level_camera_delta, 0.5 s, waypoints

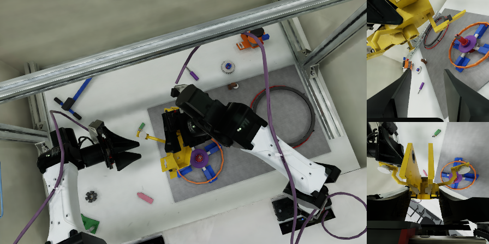R -15 694 74, -57 82 -2, 77 54 34, 70. L -144 746 60, 87 32 37, -4 79 -61, 50. Camera 956, 0 98 19, 100 0 0

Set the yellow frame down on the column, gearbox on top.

R536539490468540471459 L500500500500500500499
